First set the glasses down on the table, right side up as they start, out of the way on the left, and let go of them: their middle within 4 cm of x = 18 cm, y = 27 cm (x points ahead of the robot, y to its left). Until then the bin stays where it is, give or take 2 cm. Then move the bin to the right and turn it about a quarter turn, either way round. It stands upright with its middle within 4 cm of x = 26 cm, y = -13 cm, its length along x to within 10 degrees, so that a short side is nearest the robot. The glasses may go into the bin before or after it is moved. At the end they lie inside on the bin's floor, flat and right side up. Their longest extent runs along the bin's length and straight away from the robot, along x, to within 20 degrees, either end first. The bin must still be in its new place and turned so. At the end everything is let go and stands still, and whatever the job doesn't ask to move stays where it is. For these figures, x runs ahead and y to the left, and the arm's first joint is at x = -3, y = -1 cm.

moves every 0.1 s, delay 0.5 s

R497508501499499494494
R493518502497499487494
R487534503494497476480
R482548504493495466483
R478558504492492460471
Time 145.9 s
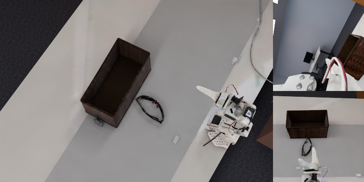C574 R543769332412500547517593532114

R479560503491491459480
R480564502491490460471
R481567501491489461481
R484568500491489464475
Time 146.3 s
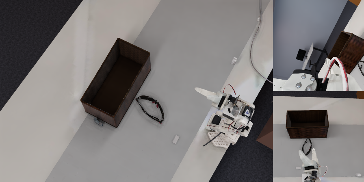C574 R539779333414526545540587527095

R485568500491489467484
R488567499492490470480
R490565498492491473487
R495548497494493480488
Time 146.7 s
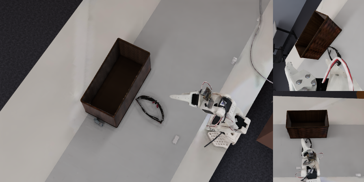C574 R532801334434568531575562525065

R498533497496494485494
R500517497498496492500
R501508498499498496500
R501503498500498498500
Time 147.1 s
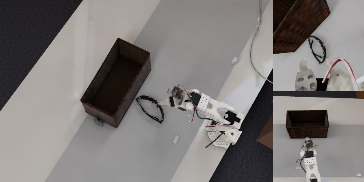C574 R524830335468594514591526531035

R502503498499498498500
R502503498499498498500
R501503498499498498500
R501503498499498498500
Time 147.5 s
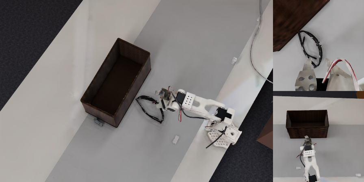C574 R523838335478597510593517534030

R502504498499498498500
R502504498499498497500
R502504498499498497500
R502503498499498498500
R502503498499498498500
R502504498499498497500
R502503498499498498500
R502503498499498498500
R501503498499498498500
R502504498499498497500
R502503497499498497500
R502503497499498498500
R502504498
R502503498499498498500
R502503498499498497500
R502504498499498497500
R502503498
R502503498
R500509499
R498514499
R497522499499498497500
R498529499499497497500
R501529498499497496500
R503526497499498496500
R503519497499498497500
R504514497499498496500
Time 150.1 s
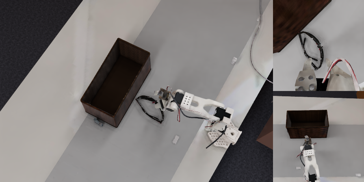C574 R521842336477597510592518534030

R500508495499497497484
R497505494499496497484
R498503495499497498476
R501503497499498498484
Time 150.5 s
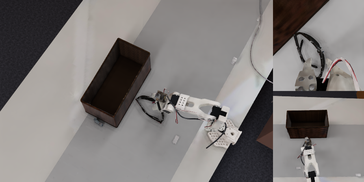C574 R520850336477597510592518535030

R502503498499498498494
R502503498
R502503498
R502503497499498497500
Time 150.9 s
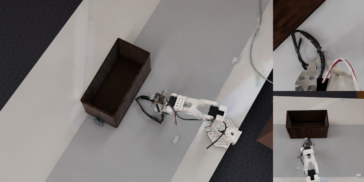C574 R519852335478597509592517537007

R504498497499498497497
R504492497
R506482496
R508473496
